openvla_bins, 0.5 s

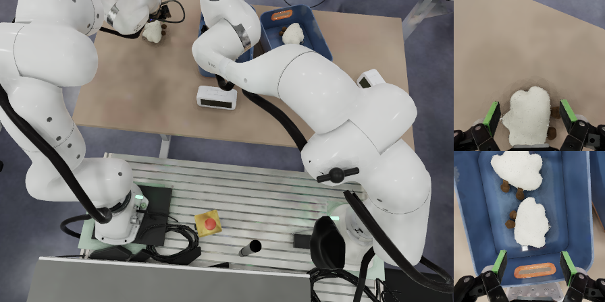R -5 -347 1042, 5 8 100, 97 22 -7, 76. L -288 -490 1168, -15 -8 99, 95 -30 11, 82. Camera 987, 1 -32 -95

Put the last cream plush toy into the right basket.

216 144 116 117 119 101 235 126 126 144 129 128 128 131
